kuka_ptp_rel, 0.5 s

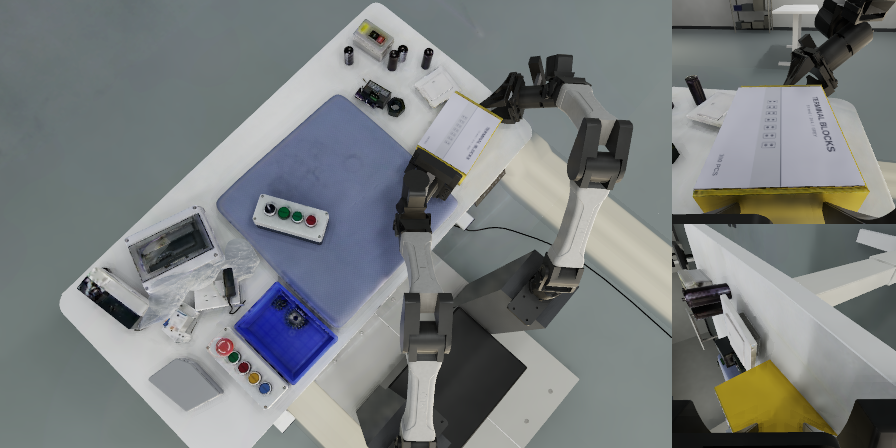R joints -51 136 97 -34 -55 33, 401 -501 45, 74 39 -55, -57 -6 -82, 39. L joints -47 146 109 17 32 12, 390 -296 56, 15 -95 -29, -99 -15 -2, 73. Camera 268 211 1292, 16 -17 -97, -73 -68 0

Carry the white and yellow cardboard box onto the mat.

R: PTP_REL {A1 -0.14, A2 -3.74, A3 4.11, A4 -7.52, A5 -1.12, A6 0.06}
R: GRIP(39.4)
L: PTP_REL {A1 0.88, A2 -1.96, A3 2.03, A4 -5.59, A5 0.05, A6 0.42}
